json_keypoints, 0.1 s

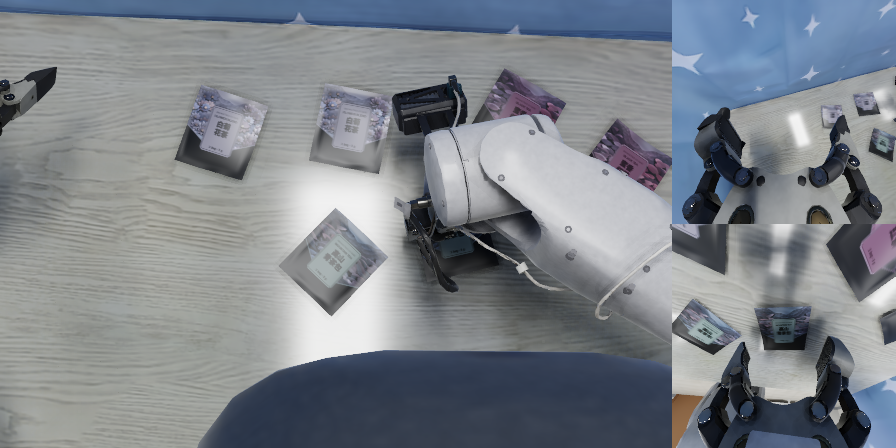R 362 -88 42, 1 0 -100, 27 -96 0, 97. L 459 350 232, 80 -21 -56, -25 -97 2, 121. Camera 184 30 1030, 17 1 -99, 5 -100 0
{"right": {"points": [360.9, -88.1, 161.9, 346.4, -31.3, 42.0, 377.9, -143.8, 41.9]}, "left": {"points": [363.7, 376.0, 299.4, 442.1, 282.2, 233.1, 476.8, 418.4, 230.5]}}

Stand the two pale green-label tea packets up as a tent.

{"right": {"points": [359.4, -87.6, 138.6, 344.0, -31.6, 18.6, 375.8, -143.3, 18.6]}}
